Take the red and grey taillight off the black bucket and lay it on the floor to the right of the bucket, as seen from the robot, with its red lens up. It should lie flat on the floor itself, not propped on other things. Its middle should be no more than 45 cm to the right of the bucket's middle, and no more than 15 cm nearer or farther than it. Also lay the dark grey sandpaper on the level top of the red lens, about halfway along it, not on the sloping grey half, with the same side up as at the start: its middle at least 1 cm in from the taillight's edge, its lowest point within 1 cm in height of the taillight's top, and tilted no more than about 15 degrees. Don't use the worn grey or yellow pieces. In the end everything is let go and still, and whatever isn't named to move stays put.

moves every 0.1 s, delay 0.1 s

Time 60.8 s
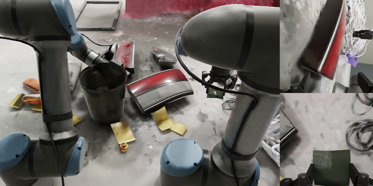C540 R583672457500600500598500478066 L487674482584536460533407485088

L500498501
hold
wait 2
R492499510500496500490
R468497538500484500490
R435497570500470500490
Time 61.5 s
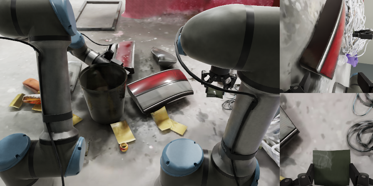C540 R579671462500600501599500485066 L487674482584536460533407485088

R403498588499460500490
R385500585499457500490
R388502567499461500490
R419504541500473500490
R462503517500488500490
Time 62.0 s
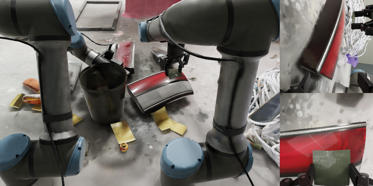C540 R537670494500600500592500540066 L487674482584536460533407485088

R491502504
hold
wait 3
R500503499
R501505499
R501506498
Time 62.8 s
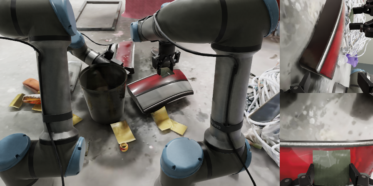C540 R531672496500600500589500545066 L487674482584536460533407485088

R501505499
R500505498
R500504499
R501503499
R500503500
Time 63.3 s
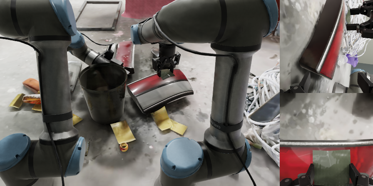C540 R531673496500600500589500545066 L487674482584536460533407485088

R500503499
R500504499
R500503500
R500503500
R500503500
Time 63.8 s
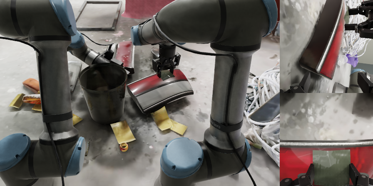C540 R532675496500600500589500545066 L487674482584536460533407485088

R500503500
R500503500
R500503499
R500503499
R500503500
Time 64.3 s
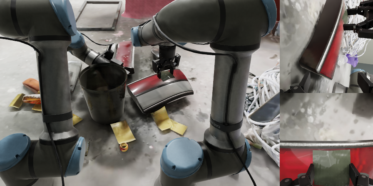C540 R532676496500600500589500545066 L487674482584536460533407485088

R500502500
hold
hold
hold
hold
R500500500500500500522
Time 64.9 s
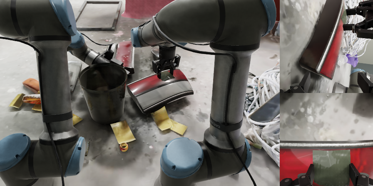C540 R532676496500600500589500545066 L487674482584536460533407485088

R500500500500500500522
R500500500500500500522
R500500500500500500514
hold
hold
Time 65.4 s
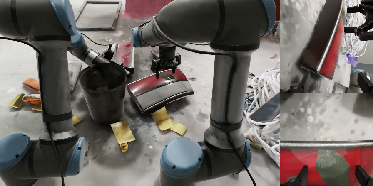C540 R532676496500600500589500545087 L487674482584536460533407485088

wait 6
R500496500
R500492500
R500487500
R499484501
R499482501
R500481501
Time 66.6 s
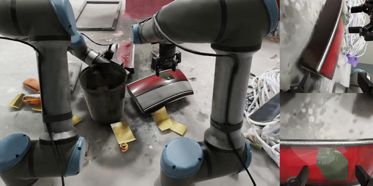C540 R532672496500600500589500545087 L487674482584536460533407485088

R500482500
R500482500
R500482500
R499482501
R499488501
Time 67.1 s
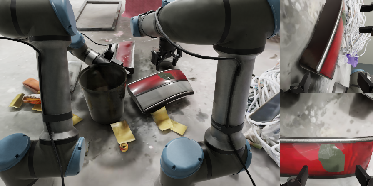C540 R532664496500600500589500545087 L487674482584536460533407485088

R500494501
hold
hold
hold
hold
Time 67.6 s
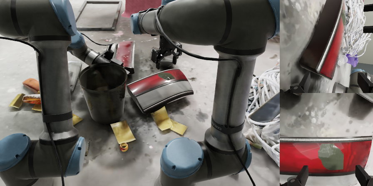C540 R532663496500600500589500545087 L487674482584536460533407485088

hold
hold
hold
hold
hold
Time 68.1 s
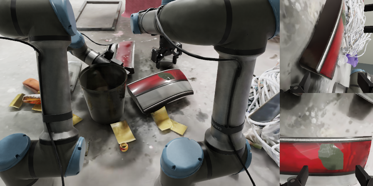C540 R532663496500600500589500545087 L487674482584536460533407485088

hold
hold
hold
hold
hold
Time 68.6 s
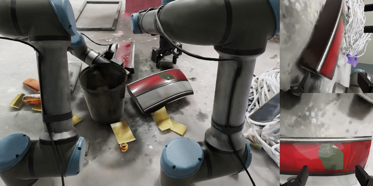C540 R532663496500600500589500545087 L487674482584536460533407485088

done
